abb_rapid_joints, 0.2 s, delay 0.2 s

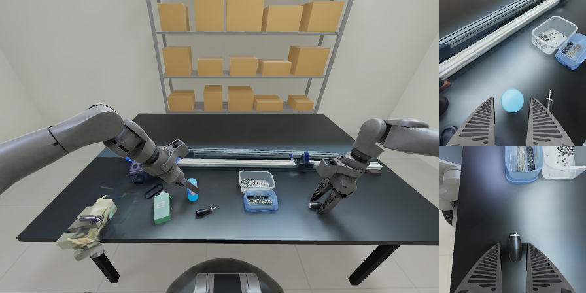R joints -2 -75 -84 -89 13 -11 71, 338 -362 21, 0 25 -97, 100 -1 -1, 52. L joints 25 62 47 -118 -78 70 5, 385 143 78, 35 -35 -87, -70 -71 0, 71. Base. Camera -120 26 596, 84 0 -55, 0 -100 0
T_ROB_R: MoveAbsJ [-2.3,-74.7,-84.5,-89.5,12.9,-11.0,70.5], vmax, fine, tool0;
T_ROB_R: g_MoveTo 51.7;
T_ROB_L: MoveAbsJ [24.9,62.5,46.8,-118.2,-78.3,70.4,5.3], vmax, fine, tool0;
T_ROB_L: g_MoveTo 70.6;
Set_base [0.0,0.0,0.0];

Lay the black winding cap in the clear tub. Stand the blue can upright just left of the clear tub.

T_ROB_R: MoveAbsJ [-1.8,-74.6,-84.7,-89.3,13.0,-10.9,70.3], vmax, fine, tool0;
T_ROB_R: g_MoveTo 52.1;
T_ROB_L: MoveAbsJ [22.3,63.5,50.5,-118.1,-79.5,68.4,5.7], vmax, fine, tool0;
T_ROB_L: g_MoveTo 69.7;
